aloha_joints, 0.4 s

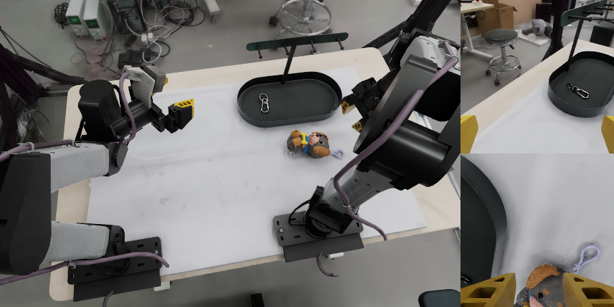R joints -40 87 60 -62 -13 32, 223 -366 91, 17 16 -97, -93 -30 -21, 32. L joints -13 80 23 44 41 6, 319 46 157, 58 -80 -18, -81 -59 5, 89. Camera -124 -2 696, 44 -8 -89, -17 -99 0
[-0.231, 1.392, 0.394, 0.767, 0.708, 0.098, 0.95, -0.706, 1.520, 1.053, -1.082, -0.229, 0.555, 0.34]

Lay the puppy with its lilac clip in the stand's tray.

[-0.130, 1.442, 0.366, 0.858, 1.044, 0.165, 1.00, -0.802, 1.543, 1.082, -1.202, -0.269, 0.778, 0.35]
